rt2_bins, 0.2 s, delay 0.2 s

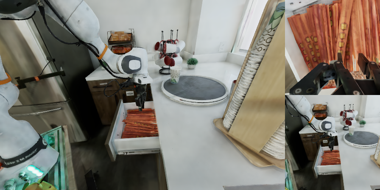R 538 -54 -6, -15 -14 -98, 80 57 -20, 35. Camera 251 -514 400, 48 72 -50, 81 -58 -8

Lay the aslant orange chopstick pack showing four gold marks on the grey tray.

0 128 128 128 128 128 128 152
